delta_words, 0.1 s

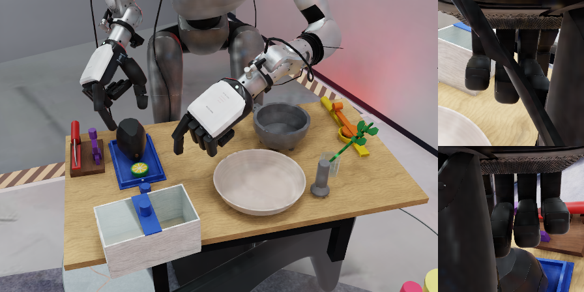R -197 597 874, 55 76 -35, -61 8 -79, 78, tips 8 66 198, -10 200 195, -14 78 131, -32 79 122, -51 87 115. L -39 611 788, -34 78 52, 84 0 54, 76, tips -47 -65 184, -71 -199 181, -50 -79 119, -66 -78 108, -83 -83 96. Camera 874, 0 62 79, 100 0 0

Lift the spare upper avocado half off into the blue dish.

R left 1 down 2 away 1 tipaway 0 open 10t500501500i500499500 L right 0 close 4t500501500i500500500
